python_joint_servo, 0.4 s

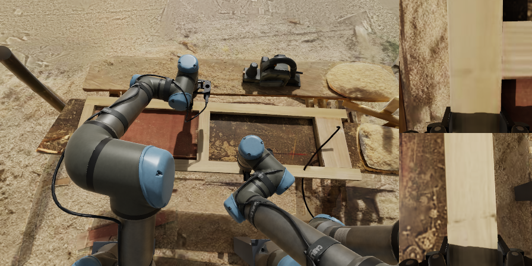R joints -51 -93 -140 -43 83 133, 361 -231 17, -1 -18 -98, -100 7 0, 51. L joints -103 -132 -80 -57 90 81, 674 15 23, 0 -2 -100, -100 7 0, 51. Camera 154 -10 932, 38 -2 -92, -1 -100 1
right.servo_j([-0.892, -1.620, -2.449, -0.742, 1.443, 2.321])
right.gripper.move(0.051)
left.servo_j([-1.792, -2.305, -1.392, -1.003, 1.579, 1.415])
left.gripper.move(0.051)

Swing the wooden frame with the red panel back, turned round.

right.servo_j([-0.893, -1.626, -2.448, -0.741, 1.443, 2.320])
right.gripper.move(0.088)
left.servo_j([-1.796, -2.308, -1.392, -1.003, 1.584, 1.411])
left.gripper.move(0.087)
